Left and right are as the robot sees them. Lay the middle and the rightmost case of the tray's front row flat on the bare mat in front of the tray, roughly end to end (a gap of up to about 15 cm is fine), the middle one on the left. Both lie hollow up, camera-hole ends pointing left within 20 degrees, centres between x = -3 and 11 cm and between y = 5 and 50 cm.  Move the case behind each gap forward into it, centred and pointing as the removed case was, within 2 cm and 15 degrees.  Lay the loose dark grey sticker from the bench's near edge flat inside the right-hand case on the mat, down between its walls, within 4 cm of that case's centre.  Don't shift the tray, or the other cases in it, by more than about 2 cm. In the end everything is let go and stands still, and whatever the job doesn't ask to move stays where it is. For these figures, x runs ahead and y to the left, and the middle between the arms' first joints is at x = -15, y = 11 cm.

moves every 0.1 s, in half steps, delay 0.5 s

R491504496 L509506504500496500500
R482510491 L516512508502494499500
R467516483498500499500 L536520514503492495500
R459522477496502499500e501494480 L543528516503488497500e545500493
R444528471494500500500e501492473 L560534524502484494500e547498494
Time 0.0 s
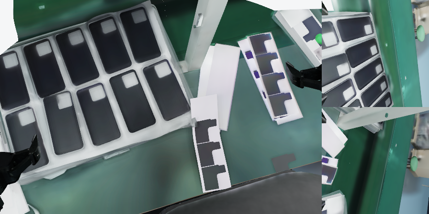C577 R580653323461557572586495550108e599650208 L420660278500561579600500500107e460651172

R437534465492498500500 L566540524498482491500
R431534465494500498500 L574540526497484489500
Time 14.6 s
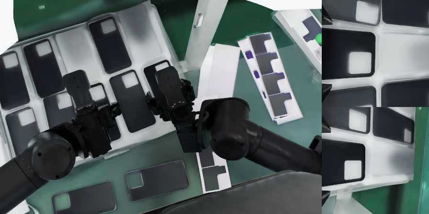C577 R504696314477571567593496536088e596650245 L457699297485591540594500535088e407620217

R609490423492504498488e602442426 L477450494504500501500
R612496422492504498484 L468454489506500502500
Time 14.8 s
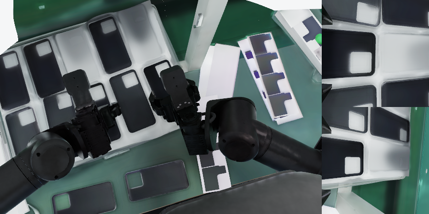C577 R511691310478571566593496536080e602649243 L457696297485591539594500535088e407620217

R610502421492502498490 L465458485506500502500
R610516421492502498492 L459464481
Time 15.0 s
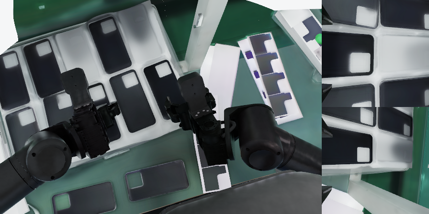C577 R522688303479573565594496535070e612646237 L456693296485591539594500535088e406618217

R610528419492502498500 L458466481504500501500
R611538418491502496500e567382472 L455468482505500503500
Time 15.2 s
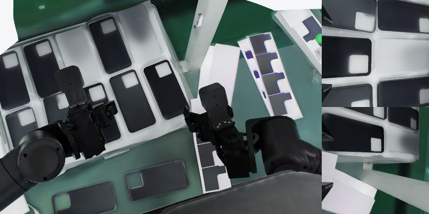C577 R533687296480574564594497533060e622640231 L454688295485590540594500535088e403615215

R609542417491502496500e549392486 L456470480505500503500
R611544418491504496500 L461474482506500502500
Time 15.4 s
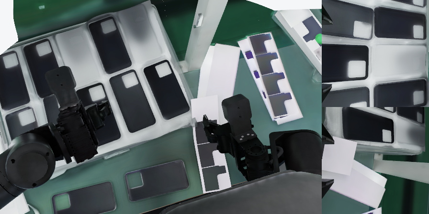C577 R543687288481576562595498532051e633630226 L450684294484590542594500535088e401612211

R609544415489502495500 L463476484
R601550421491500496500 L471482486504500501500
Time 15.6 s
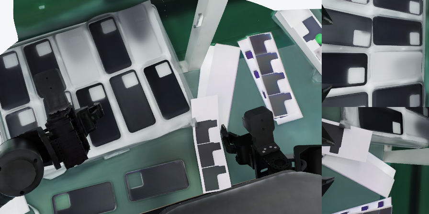C577 R551688283481576562595499531049e640621223 L447681292484589542594500535088e399609208

R594556427493500496500 L476484490
R560554454495500497500 L484488492
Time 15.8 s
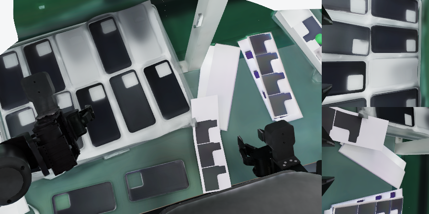C577 R565692274481578560595500530048e647607222 L441678289483588544594500535088e397604203

R527548476e492516450 L487492494
R507524498e493514463 L494494498
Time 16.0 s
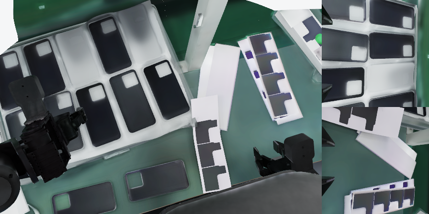C577 R573695269483579559596500528048e650600223 L439676288483588545594500535088e395601200

R503506503 L498496499
R501498504
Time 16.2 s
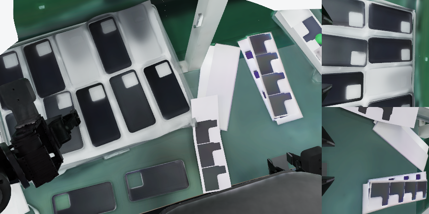C577 R585701260483581557596500528048e651595223 L435674287483587547594499535088e394598197

hold
hold
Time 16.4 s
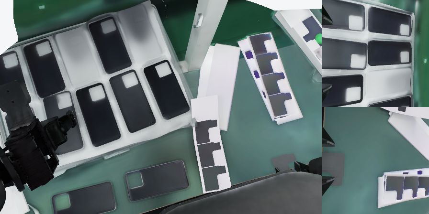C577 R587706257483582555596500529048e651595220 L434673286483587546594499535088e394597196

hold
hold
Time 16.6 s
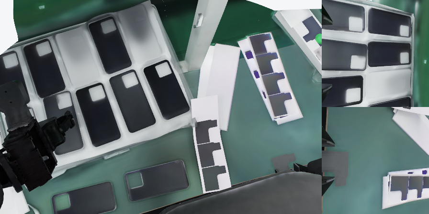C577 R588707257484582555596500528048e651596218 L434673286483587547594499535088e394596196

hold
hold
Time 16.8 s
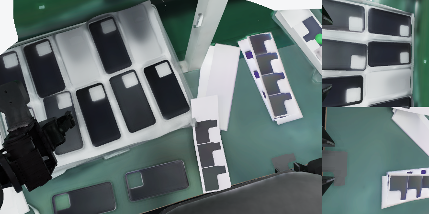C577 R588707257484582556596499528048e651596218 L434673286483587547594499535088e394596196

R499504504
R498506508500502500500
R496506507
R497508505
R497512505
R499510504
R499508502498502499500
